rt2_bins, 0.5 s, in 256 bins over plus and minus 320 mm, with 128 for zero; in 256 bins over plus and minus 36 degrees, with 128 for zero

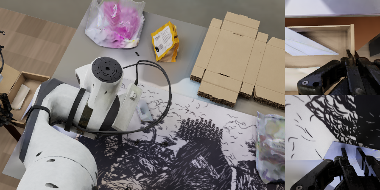R 399 201 19, 1 26 -97, -100 1 0, 22. L 312 448 -31, 0 -55 -84, -100 0 0, 5. Camera 75 -74 960, 42 14 -90, 32 -95 0

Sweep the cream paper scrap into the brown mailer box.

0 129 141 127 128 128 128 190 128 128 128 128 128 128 255
